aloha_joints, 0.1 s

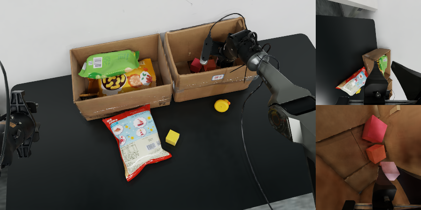R joints 7 151 -132 -11 53 -56, 603 -255 62, 42 -11 -90, 83 -36 43, 34. L joints 9 81 -58 -5 32 -72, 379 328 261, 66 2 -75, 75 -15 65, 39. Camera 90 75 800, 44 -8 -89, -17 -99 0
[0.150, 1.407, -1.010, -0.093, 0.558, -1.264, 0.39, 0.120, 2.628, -2.311, -0.192, 0.917, -0.984, 0.34]

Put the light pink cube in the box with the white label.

[0.150, 1.407, -1.010, -0.093, 0.558, -1.264, 0.40, 0.109, 2.678, -2.345, -0.199, 0.884, -1.019, 0.52]
